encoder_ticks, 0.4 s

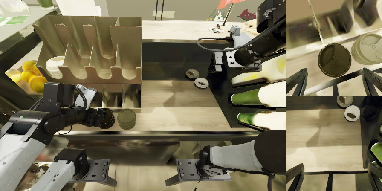R joints -14 77 99 -84 -6 -12, 276 -299 303, 47 -1 -88, -1 -100 0, 98. L joints -6 33 35 -52 9 9, 193 206 138, 61 -21 -76, -31 -95 1, 86. Camera -79 13 568, 65 -2 -76, -1 -100 2
1890,2928,3172,1093,1980,1916,98,1984,2429,2441,1461,2146,2156,86

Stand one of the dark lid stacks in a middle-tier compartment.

1890,2928,3172,1093,1980,1916,98,1958,2400,2393,1501,2123,2133,86
